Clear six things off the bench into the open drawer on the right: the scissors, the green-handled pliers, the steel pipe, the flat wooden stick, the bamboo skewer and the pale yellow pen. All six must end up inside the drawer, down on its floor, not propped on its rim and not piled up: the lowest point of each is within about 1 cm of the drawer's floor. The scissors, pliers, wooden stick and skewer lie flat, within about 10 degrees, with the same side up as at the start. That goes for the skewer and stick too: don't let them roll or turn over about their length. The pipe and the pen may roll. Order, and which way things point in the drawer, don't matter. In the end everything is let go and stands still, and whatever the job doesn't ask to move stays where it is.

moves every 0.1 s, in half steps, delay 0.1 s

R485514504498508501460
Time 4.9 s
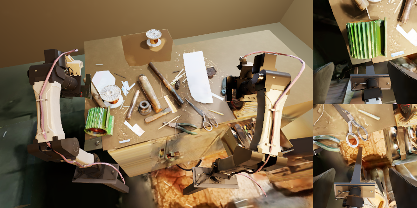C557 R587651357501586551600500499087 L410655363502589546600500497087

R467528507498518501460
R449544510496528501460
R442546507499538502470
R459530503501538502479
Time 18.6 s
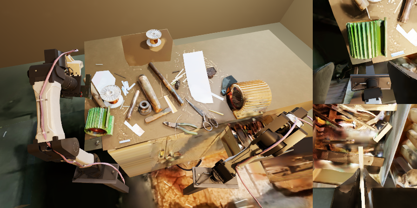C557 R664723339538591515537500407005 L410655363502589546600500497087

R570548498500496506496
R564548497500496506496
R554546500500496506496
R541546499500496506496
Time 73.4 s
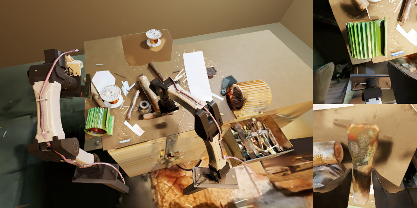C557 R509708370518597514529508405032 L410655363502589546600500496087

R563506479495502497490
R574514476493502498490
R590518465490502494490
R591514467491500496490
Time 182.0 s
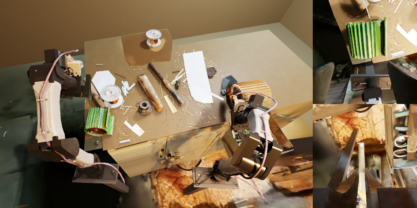C557 R604708345497595531600503500009 L410655363502589546600500496087

R544528447496554501492
R547528452496554501492
R553530459497554503492
R557534464497554503492
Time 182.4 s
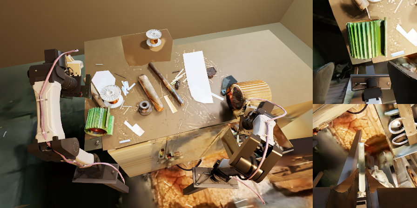C557 R612710339506594532596504472009 L410655363502589546600500496087

R563540473495554505492
R565544478494554508492
R574540488496552507492
R585530502499552504492
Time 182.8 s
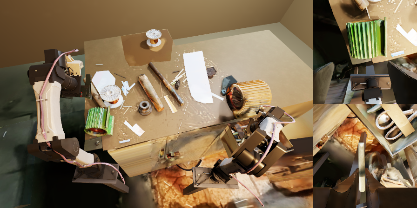C557 R622715336511595530584507446009 L410655363502589546600500496087

R566518505500538500492
R565518509501536502492
R570520514501538502492
R573522516501536502492
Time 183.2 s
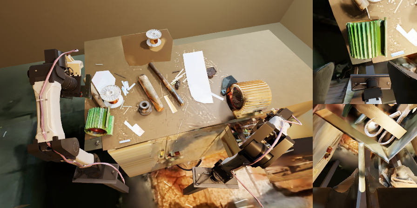C557 R634718338516595528571509430009 L410655363502589546600500496087

R571524516501538502492
R578524518501538502492
R582524521502538501492
R582526521501538502492
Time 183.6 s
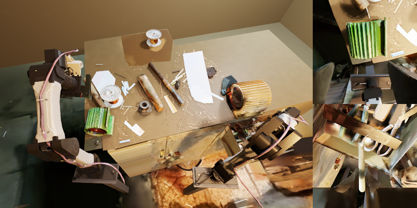C557 R645721342518595526557512419009 L410655363502589546600500496087

R583526523501540502492
R583526523501538502492
R580532520501540502492
R578536518501542502492
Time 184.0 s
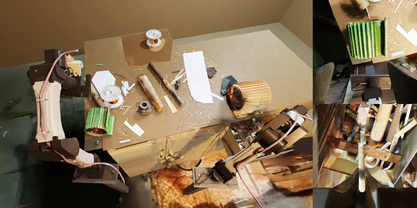C557 R659723348522594526542514410009 L410655363502589546600500496087

R570536514499540502492
R570542514499544504492
R573546516499546504492
R561544510499540502492
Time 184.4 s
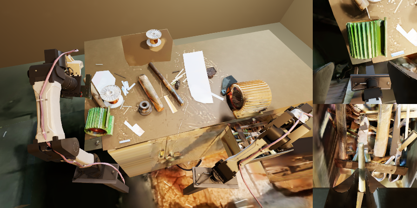C557 R670727353526594523524517404009 L410655363502589546600500496087

R556554508499544502492
R556562510497550503492
R544552503496540501492
R534566501494532502492
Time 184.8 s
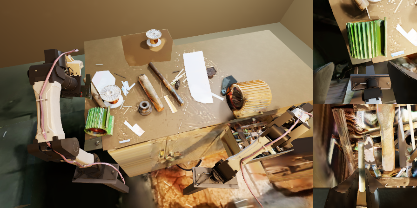C557 R679734358529594519504519402009 L410655363502589546600500496087

R533574508496526501492
R537582515496524499492
R529592515494518502492
R525586514494512500492
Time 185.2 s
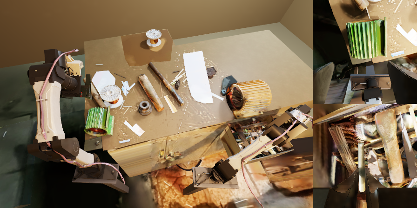C557 R685743360530594516491519402009 L410655363502589546600500496087

R521574515495506497492
R514564513495504497492
R508556508
R507550504
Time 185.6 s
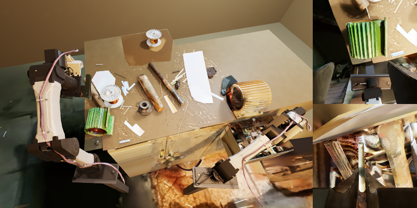C557 R688753363530594514487519403009 L410655363502589546600500496087

R504544501
R502540499
R502538499
R502540499
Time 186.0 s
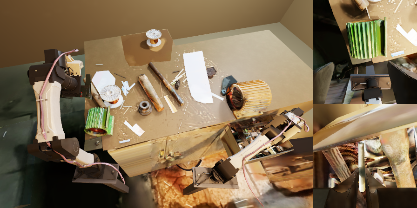C557 R688756363530594514487519403009 L410655363502589546600500496087

R499542498494500500492
R499542498494500500492
R499538498493500498492
R499532498
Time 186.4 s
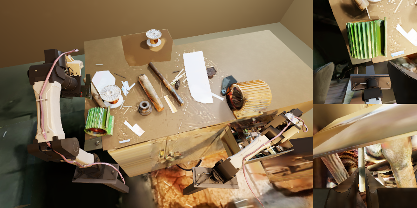C557 R689759364530594514487519403009 L410655363502589546600500496087

R499526496
R497524497
R498524494
R497524495
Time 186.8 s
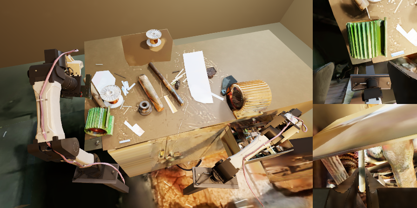C557 R689760364531594514487519403009 L410655363502589546600500496087

R497522495
R497516495
R499508498
hold
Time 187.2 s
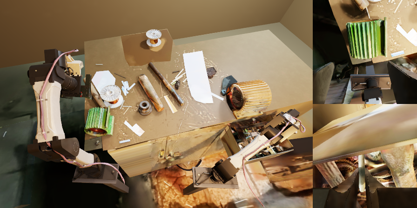C557 R689763363531594512487516402009 L410655363502589546600500496087

hold
hold
R500500500502500501514
R500500500502498501514
R498500501501498502511
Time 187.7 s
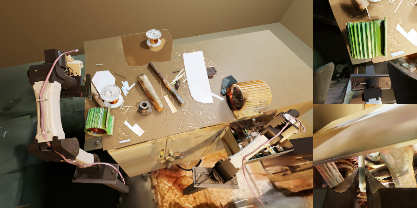C557 R689763363531594511487516402011 L410655363502589546600500496087

hold
hold
hold
R497472495
R495448489
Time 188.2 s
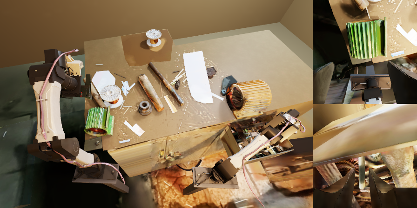C557 R689763363531594511487516402022 L410655363502589546600500496087

R490414480
R487380475
R491350473503496489540
R498340469504494484540
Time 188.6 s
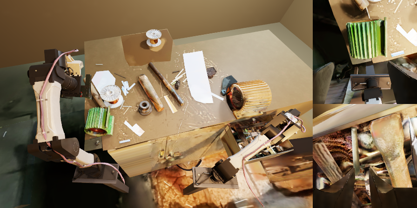C557 R684756361527596510487514402031 L410655363502589546600500496087

R503346464496488478540
R505356457491482475526
R509364456486476471518
R513366455483472467505
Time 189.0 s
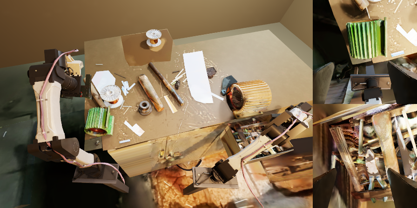C557 R684735358536593513496515401084 L410655363502589546600500496087

R515366455482470463500
R513366455481468462500
R514376459484472465500
R510390462485474469500
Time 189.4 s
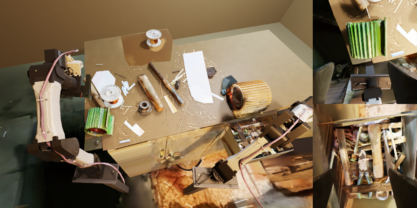C557 R687717355548586514513509401086 L410655363502589546600500496087

R506426467488484478500
R500456471490492486500
R500474475494498491500
R498478478497500495500
